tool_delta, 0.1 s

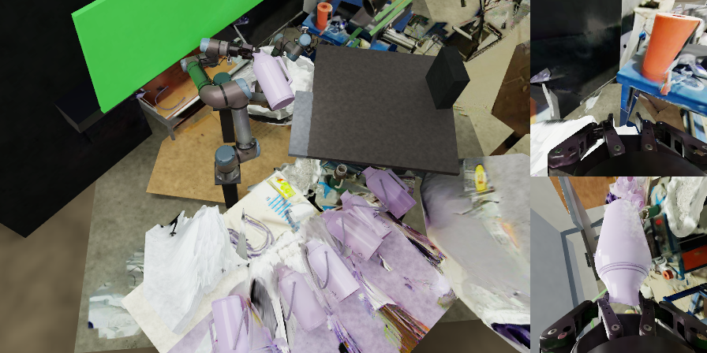R -19 1645 1607, 99 7 -12, -3 95 31, 57. L 302 2108 2188, 7 71 70, 100 -3 -7, 48. Camera 2481, 1 89 46, 100 -1 0

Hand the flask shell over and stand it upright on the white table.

R509495513500503505460 L500500500500500500499
